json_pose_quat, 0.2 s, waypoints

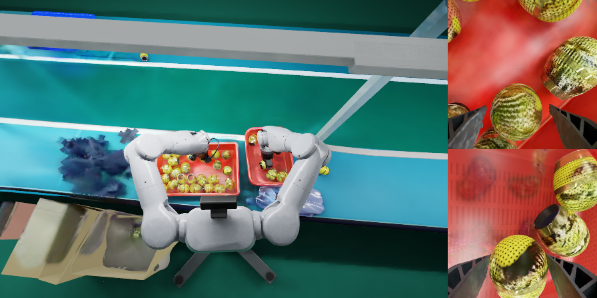R 339 -267 50, -29 -10 -95, -95 -7 30, 54. L 394 93 53, 0 -1 -100, 76 65 -1, 64. Camera -14 -18 1310, 34 0 -94, -3 -100 -1
{"right": {"position": [0.339, -0.267, 0.050], "rotation": [0.137, 0.727, -0.669, -0.076], "gripper": 0.054}, "left": {"position": [0.394, 0.093, 0.053], "rotation": [0.000, -0.420, -0.908, 0.005], "gripper": 0.064}}

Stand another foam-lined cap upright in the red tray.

{"right": {"position": [0.340, -0.267, 0.097], "rotation": [0.129, 0.708, -0.690, -0.073], "gripper": 0.025}, "left": {"position": [0.394, 0.092, 0.096], "rotation": [-0.005, -0.421, -0.907, 0.007]}}
